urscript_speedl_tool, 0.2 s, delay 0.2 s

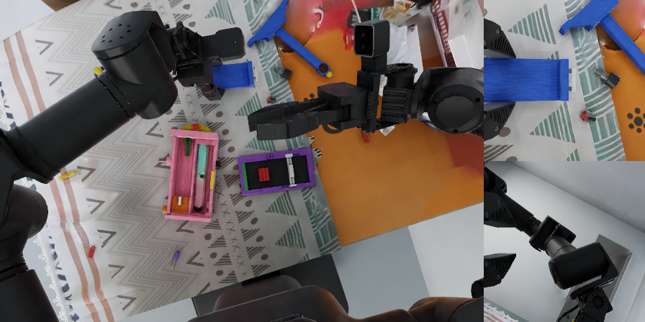R 32 497 52, -94 -21 -27, -30 87 40, 36. L -51 760 195, 25 97 7, 9 5 -99, 56. Camera 808, 1 100 -1, 100 -1 0

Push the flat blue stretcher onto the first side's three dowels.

speedl(in_tool([0.000, 0.000, 0.000, 0.00, 0.00, 0.00]), a=5) # right
rq_move(169) # right
speedl(in_tool([-0.028, -0.003, -0.079, 0.62, 0.05, 0.27]), a=5) # left
rq_move(218) # left
